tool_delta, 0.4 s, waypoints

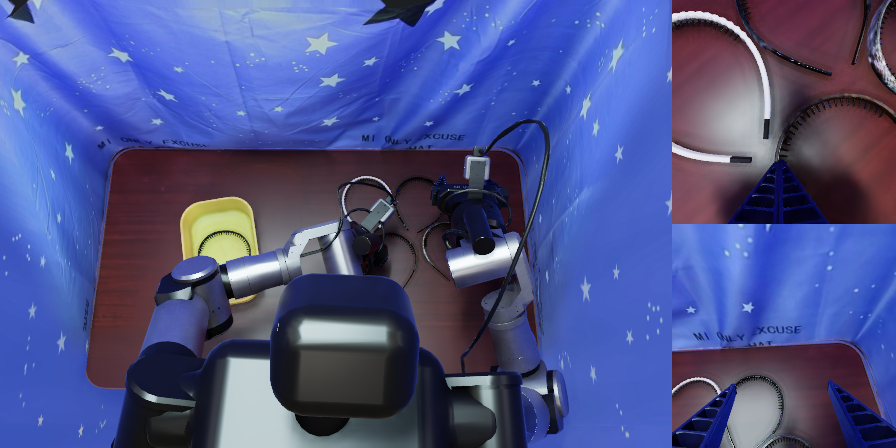R 251 1116 475, 2 57 82, 100 0 -3, 79. L 75 1324 401, 30 88 37, 77 0 -64, 2. Camera 1339, 0 95 32, 100 0 0

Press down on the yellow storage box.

R488474495507501495499 L509495474500500500498
